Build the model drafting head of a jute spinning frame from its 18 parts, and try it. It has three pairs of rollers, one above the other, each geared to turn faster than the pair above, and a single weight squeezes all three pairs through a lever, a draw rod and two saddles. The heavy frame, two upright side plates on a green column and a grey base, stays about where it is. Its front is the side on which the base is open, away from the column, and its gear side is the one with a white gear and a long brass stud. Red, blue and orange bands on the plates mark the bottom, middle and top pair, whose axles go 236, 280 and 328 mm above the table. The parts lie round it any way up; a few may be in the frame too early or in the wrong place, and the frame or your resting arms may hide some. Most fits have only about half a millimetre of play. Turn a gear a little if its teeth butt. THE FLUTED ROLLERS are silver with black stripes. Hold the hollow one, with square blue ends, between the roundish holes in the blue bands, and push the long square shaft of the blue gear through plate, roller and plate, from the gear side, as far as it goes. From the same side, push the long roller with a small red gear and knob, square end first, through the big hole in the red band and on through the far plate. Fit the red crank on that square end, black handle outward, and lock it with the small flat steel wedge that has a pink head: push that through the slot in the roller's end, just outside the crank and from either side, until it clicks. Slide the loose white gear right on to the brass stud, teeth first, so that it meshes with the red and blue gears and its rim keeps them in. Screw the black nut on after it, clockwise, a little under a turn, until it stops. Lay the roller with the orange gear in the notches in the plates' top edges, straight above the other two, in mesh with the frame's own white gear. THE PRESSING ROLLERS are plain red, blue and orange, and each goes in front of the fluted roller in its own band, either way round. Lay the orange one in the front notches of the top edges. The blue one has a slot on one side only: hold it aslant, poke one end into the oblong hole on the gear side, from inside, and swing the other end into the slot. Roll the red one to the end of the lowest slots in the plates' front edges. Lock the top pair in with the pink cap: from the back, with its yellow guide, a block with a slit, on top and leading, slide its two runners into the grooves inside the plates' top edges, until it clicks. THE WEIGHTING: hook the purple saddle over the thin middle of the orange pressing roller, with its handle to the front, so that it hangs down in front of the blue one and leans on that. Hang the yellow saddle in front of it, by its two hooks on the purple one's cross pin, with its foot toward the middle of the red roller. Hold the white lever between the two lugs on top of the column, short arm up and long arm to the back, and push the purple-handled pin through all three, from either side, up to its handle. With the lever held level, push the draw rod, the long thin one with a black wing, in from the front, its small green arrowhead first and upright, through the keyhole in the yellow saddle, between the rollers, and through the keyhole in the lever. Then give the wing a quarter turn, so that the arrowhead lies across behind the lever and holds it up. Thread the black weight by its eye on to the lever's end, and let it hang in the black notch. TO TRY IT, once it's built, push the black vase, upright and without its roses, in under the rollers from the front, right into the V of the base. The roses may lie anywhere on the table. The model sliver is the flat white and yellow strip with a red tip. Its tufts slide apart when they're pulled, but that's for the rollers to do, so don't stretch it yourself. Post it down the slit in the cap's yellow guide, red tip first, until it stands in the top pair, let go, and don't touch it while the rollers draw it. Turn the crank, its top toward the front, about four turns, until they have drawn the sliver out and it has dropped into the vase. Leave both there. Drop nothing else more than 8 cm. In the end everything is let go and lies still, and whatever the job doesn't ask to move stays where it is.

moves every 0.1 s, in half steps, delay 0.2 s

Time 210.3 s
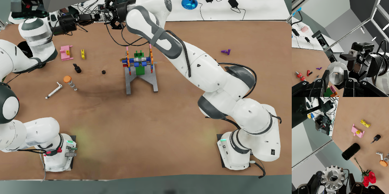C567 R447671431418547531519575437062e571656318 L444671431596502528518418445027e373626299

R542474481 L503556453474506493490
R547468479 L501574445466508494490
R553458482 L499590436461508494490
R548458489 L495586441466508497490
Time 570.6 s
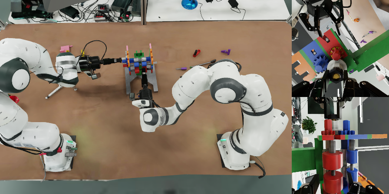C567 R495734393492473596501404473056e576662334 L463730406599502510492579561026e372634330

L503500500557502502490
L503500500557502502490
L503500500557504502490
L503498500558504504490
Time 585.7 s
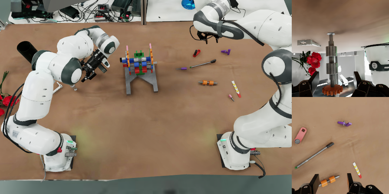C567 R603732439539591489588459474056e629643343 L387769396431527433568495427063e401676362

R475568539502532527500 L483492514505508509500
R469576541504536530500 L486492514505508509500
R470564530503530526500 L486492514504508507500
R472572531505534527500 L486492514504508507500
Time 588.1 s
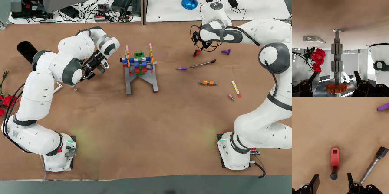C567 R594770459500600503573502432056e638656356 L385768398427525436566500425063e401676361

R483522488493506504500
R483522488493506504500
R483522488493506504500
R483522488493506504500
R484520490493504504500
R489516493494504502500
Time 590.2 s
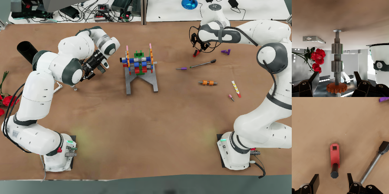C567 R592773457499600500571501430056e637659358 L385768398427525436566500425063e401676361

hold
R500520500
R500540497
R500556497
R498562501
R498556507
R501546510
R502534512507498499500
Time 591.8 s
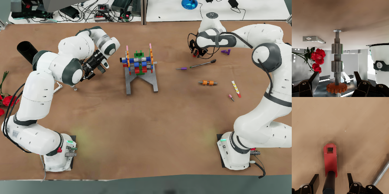C567 R592789455497600496571499430056e637665362 L385768398427525436566500425063e401676361

R503504513506498498500
R503502513506498498500
R503502510506498498500
R503502510506498498500
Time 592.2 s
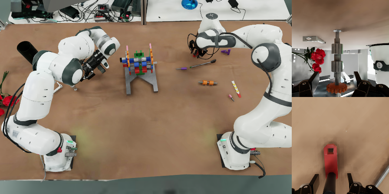C567 R592789456497600497571500429056e637666363 L385768398427525436566500425063e401676361

R504504507506498498500
R504504507506498498500
R504504507506498498500
R502504509506498498500
R502502509506498498500
R501502507506498498500
R501502507506500498500
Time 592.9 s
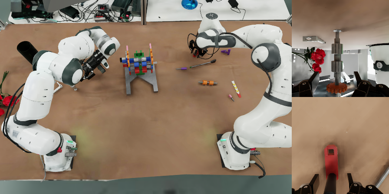C567 R592789456497600497571500430056e637666363 L385768398427525436566500425063e401676361

R501502507
R501502507
R499502506
R499502506
R501502504
R501502504
R501502504
R501502504
R501502504
hold
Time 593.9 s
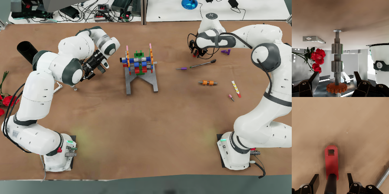C567 R592789457498600498571500430056e637666363 L385768398427525436566500425063e401676361

hold
hold
hold
hold
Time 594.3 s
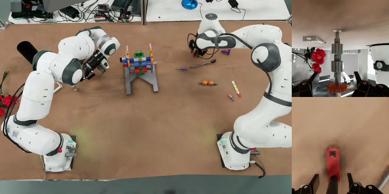C567 R592790457498600500571501430056e637666363 L385768398427525436566500425063e401676361

R502498499500500500460
R502496499500500500460
R502496499500500500460
R502496499500500500460
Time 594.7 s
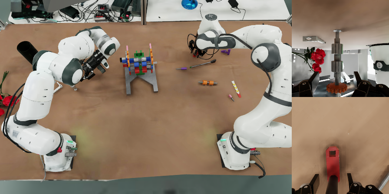C567 R592790457498600500571501430041e637666363 L385768398427525436566500425063e401676361

R502496499500500500475
R502496499500500500477
R502496499500500500477
R502496499500500500477
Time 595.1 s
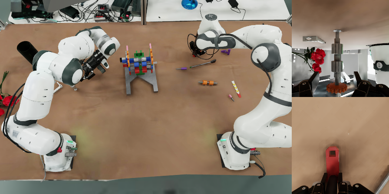C567 R592790457498600500571501430023e637666363 L385768398427525436566500425063e401676361

R502496499
R502496499
R502496499
R502496499
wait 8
L484506487
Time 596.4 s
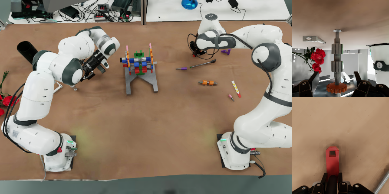C567 R592789457498600500571501430023e637666363 L385768398427525436566500425063e401676362

L470512476497500503500
L456516466
L450518461498500504500
L452516467
L456510472
L464504475507502499500
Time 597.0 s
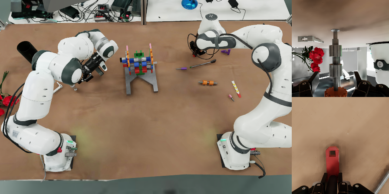C567 R592789457498600500571501430023e637666363 L380770393427520434567498426063e400676362

L469500479507502499500
L473498483507504499500
L473500483507504499500
L473502483509504498500
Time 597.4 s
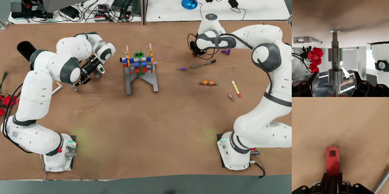C567 R592789457498600500571501430023e637666363 L377771391428519434567498426063e399675362

L475502482509502498500
L477500485510502499500
L481498490508502501500
L484498493507502499500
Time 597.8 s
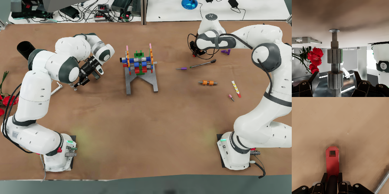C567 R592789457498600500571501430023e637666363 L375772389427520434567497426063e398673361

L488498495507502499500
L488500495509502498500
L488500495509502498500
L488500495509502498500
L488498495507502499500
L488498495507502499500
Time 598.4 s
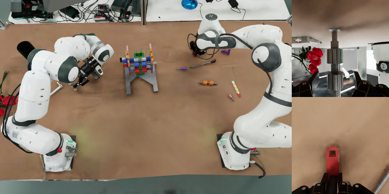C567 R592789457498600500571501430023e637666363 L375772389427520434567498426063e398672361

L488496495507502499500
L491498495506502501500
L491500495
L491500495
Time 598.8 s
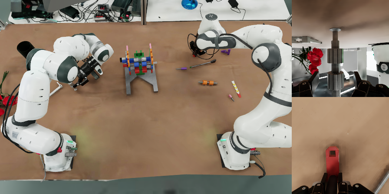C567 R592789457498600500571501430023e637666363 L374772389427521434567499426063e398672361

L491500495
L492500496
L492500496
L492500496
L492500496
L492500496
L493500495
L495498497
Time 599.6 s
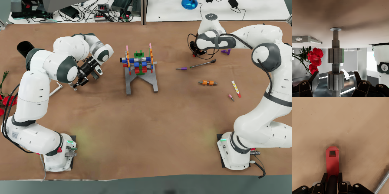C567 R592789457498600500571501430023e637666363 L374772389427521435567500425063e397671361

L496498498
hold
hold
hold
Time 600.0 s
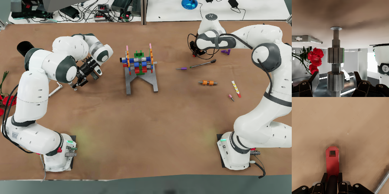C567 R592789457498600500571501430023e637666363 L373771388427522435566500425063e397670360

hold
L501502502500500500460
L501502502500500500460
L501502502500500500460
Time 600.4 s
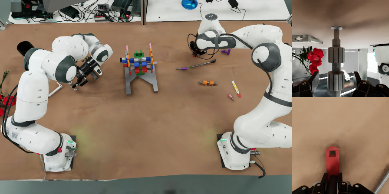C567 R592789457498600500571501430023e637666363 L373771388427522435566500425062e397669360

L500502500500500500460
L500502500500500500468
L500502500500500500469
L500502500500500500469
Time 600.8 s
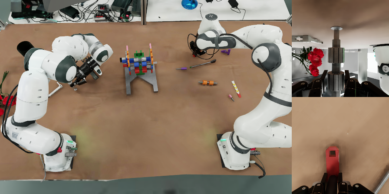C567 R592789457498600500571501430023e637666363 L373772388427522436566500425031e397669360

L500502500500500500469
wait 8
R501488502 L500488500
R501474502 L500474500
R500460500 L500458500
R499450498 L500442500
R497436497502496506490 L506420498501500494490
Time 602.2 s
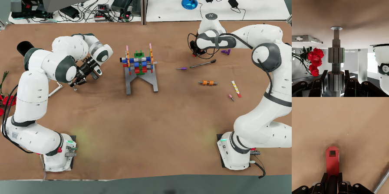C567 R593787457499600500571501430023e637665362 L373771388427522436566500425031e397668359

R496428493503494510490 L510402497499498490490
R493408485506490513490 L523376494499496483490
R491392474507486515490 L538360492496496477490
R486374462511482519490 L555348488497494469490
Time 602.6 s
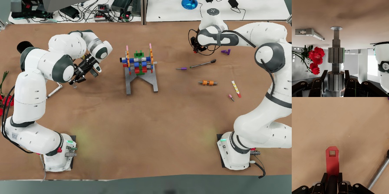C567 R592777459497600503572504431023e639660358 L374763390427527437566501425031e395662356

R481362456514478523490 L570344484498492463490
R480358451519474526490 L582346483498492460490
R479360450522474526490e505402387 L588348484497492459490
R478364448525474526490e494406380 L598354489497492459490
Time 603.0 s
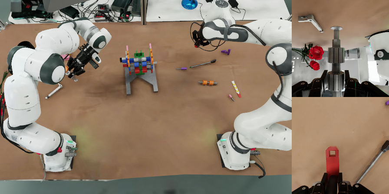C567 R588757456486599508577516438023e642650349 L382743391432538437566494425031e391652348

R476368447526474525490 L604360494495492460490
R474370444528476524490 L611368496497494459490
R473374442529476523490 L617372499495496457490
R475386442530476524490 L621376501497496456490
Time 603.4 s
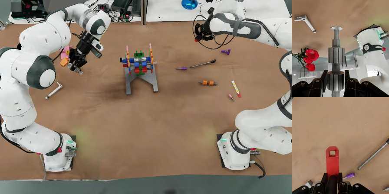C567 R581735449469594514580534451023e641638333 L395723391442552438565484426031e389644341

R479400447532478523490 L626378502496498454490
R499438467527486511490 L592410499495498465490
R502450467526486507490 L597412500493500464490
R506468479520492502490 L568440498491500474490
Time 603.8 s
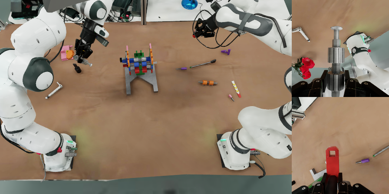C567 R574717440450584520577554466023e633630317 L411708393453564439562475426031e389643339

R492444475525486508490 L587430498492502468490
R488438476529486510490 L594432500492502465490
R483430473531484516490 L605430501494504461490
R480432473531484516490 L605432504495504460490
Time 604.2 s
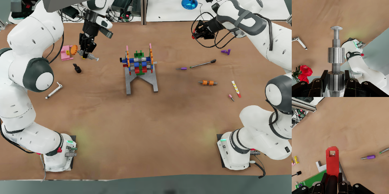C567 R570713434443580520576561476023e617628307 L421700393462571441559469426031e390643339

R480442473531484518490 L605436504496504461490
R480450473529484520490 L605440501495504463490
R481456474528486521490 L605442501495504465490
R480462473529484523490 L607448500495506465490
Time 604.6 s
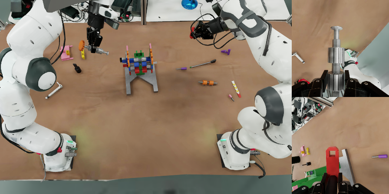C567 R564706428434571522571569490023e609628299 L434692395475579443552461424031e392646341

R474464469530484524490 L611454502496506464490
R474466469529486523490 L607460500496506464490
R476472468529486523490 L608466499498506463490
R476476468529486523490 L611472499499506462490
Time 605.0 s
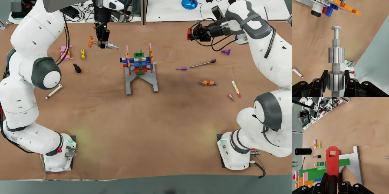C567 R559704423423561521563578504023e608629295 L448686397487583445544455422031e395650345

R479480471529486523490 L609476500501506460490
R477488472528486524490 L611486499501506460490
R477492472528486524490 L611494499502508459490
R477494475528486524490 L608500499501508460490
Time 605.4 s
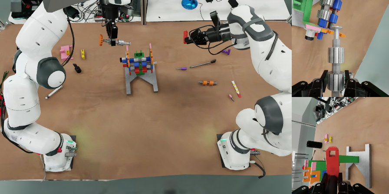C567 R553704416415550518553583517023e608629292 L462684398500585448535451420031e397653347

R469508472529486528490 L601518494502512459490
R463518468528484531490 L596530490503514456490
R467522476526486528490 L575530484501512460490
R466534478524486529490 L553532476499512467490
